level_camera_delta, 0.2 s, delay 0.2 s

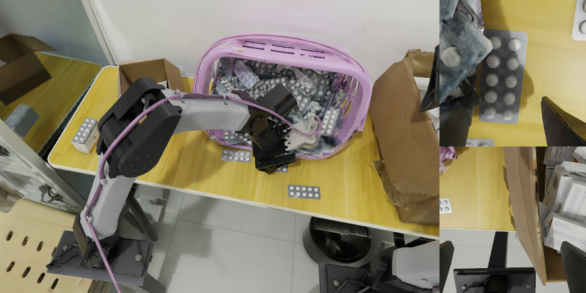R 421 403 348, 8 88 47, 99 -1 -15, 87. L 138 685 395, 51 86 -2, -2 -1 -100, 57. Camera 716, 0 84 54, 100 0 0

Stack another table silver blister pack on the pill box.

R500500500500500500500 L498514500499497501499
